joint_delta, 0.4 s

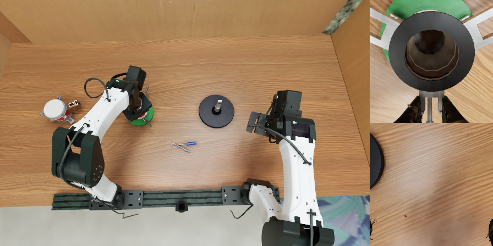R joints -11 64 55 -64 3 8, 222 -304 175, 30 -11 -95, -34 -94 0, 96. L joints -16 103 73 -55 -1 -53, 331 157 91, 10 0 -100, 59 -80 6, 19. Camera 4 -19 907, 32 0 -95, -3 -100 -1

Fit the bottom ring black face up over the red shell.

L503535544449510503481
